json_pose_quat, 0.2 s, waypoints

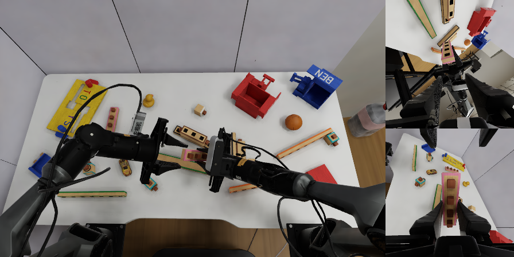R 226 11 158, 42 76 -50, 89 -23 41, 31. L 201 66 251, 5 -80 -59, 80 -32 50, 53. Camera 12 8 854, 40 3 -92, 0 -100 -4
{"right": {"position": [0.226, 0.011, 0.158], "rotation": [0.141, -0.618, -0.606, -0.480], "gripper": 0.031}, "left": {"position": [0.201, 0.066, 0.251], "rotation": [0.411, 0.792, 0.412, -0.185], "gripper": 0.053}}

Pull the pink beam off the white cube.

{"right": {"position": [0.231, 0.025, 0.130], "rotation": [0.104, -0.661, -0.631, -0.393], "gripper": 0.000}, "left": {"position": [0.214, 0.100, 0.233], "rotation": [0.348, 0.842, 0.397, -0.114]}}
